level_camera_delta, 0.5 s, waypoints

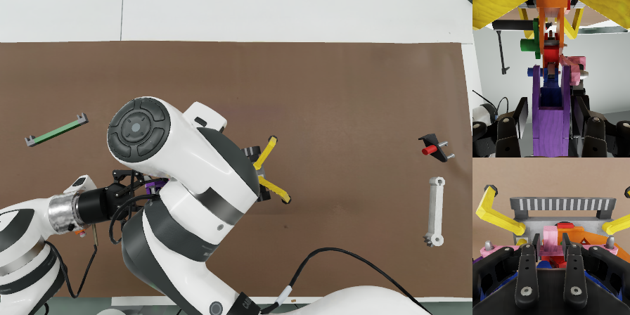R -76 575 47, 5 100 -2, 98 -4 21, 33. L -169 555 -15, 98 6 21, -21 0 98, 53. Camera 748, 0 99 11, 100 0 0

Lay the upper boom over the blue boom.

R502444515499501500499 L442493487503501503499
